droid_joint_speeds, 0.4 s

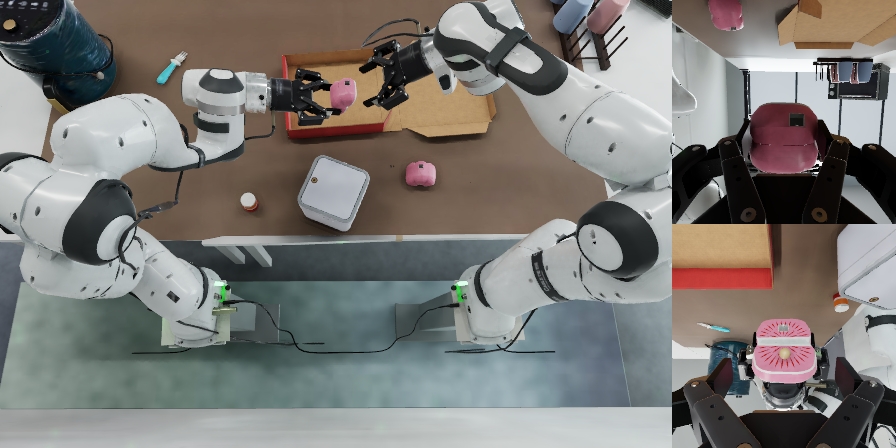R joints 39 -16 -14 -134 58 125 78, 416 -51 268, -6 80 -60, -100 -7 0, 87. L joints -44 -10 14 -142 -99 124 -49, 412 9 226, 7 -96 -26, 100 7 0, 64. Camera -156 16 1131, 27 0 -96, -1 -100 0

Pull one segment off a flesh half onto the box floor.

[0.04, 0.08, 0.04, 0.00, 0.09, 0.09, -0.05, 0.01, 0.00, 0.00, 0.00, 0.00, 0.00, 0.00, 0.00, 0.73]
